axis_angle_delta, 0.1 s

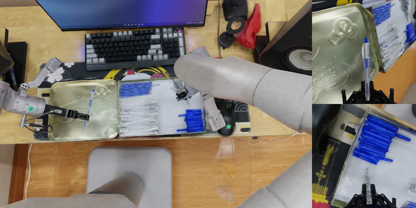R 363 -274 46, 0 0 -100, -42 91 0, 9. L 292 74 73, -9 -67 -74, -20 -72 67, 8. Camera 164 -166 768, 23 0 -97, -2 -100 -1

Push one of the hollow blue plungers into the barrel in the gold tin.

right position: 0.0 0.0 0.0; rotation: -0.50 0.41 -0.76 0.1; gripper: 0.8
left position: 0.8 0.6 -0.2; rotation: 0.69 -0.18 -0.70 5.5; gripper: 0.0
